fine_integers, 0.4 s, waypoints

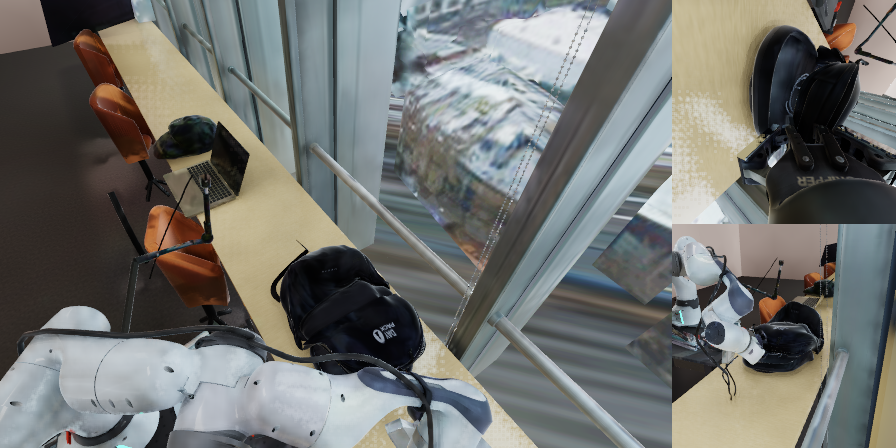R 636 -199 115, 1 86 -51, -23 50 84, 30. Camera 345 -440 1036, 32 61 -72, 89 -46 0
63593,-19920,11488,-2962,26065,14852,3035

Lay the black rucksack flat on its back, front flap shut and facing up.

64069,-24449,17728,-2231,27692,12532,3096
